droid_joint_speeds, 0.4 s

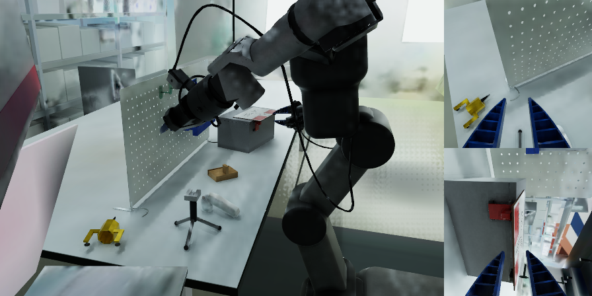R joints 5 -60 89 -112 80 106 -50, 176 -367 154, 92 -34 -19, 19 -1 98, 28. L joints 67 93 39 -137 14 8 25, 360 305 280, 74 -35 -57, -42 -91 0, 29. Camera -49 1175 575, 27 -90 -34, -96 -29 0

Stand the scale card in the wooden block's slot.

[0.07, 0.36, -0.44, 0.64, -0.02, 0.04, 0.40, 0.74, 0.00, 0.00, 0.00, 0.00, 0.00, 0.00, 0.00, 0.71]
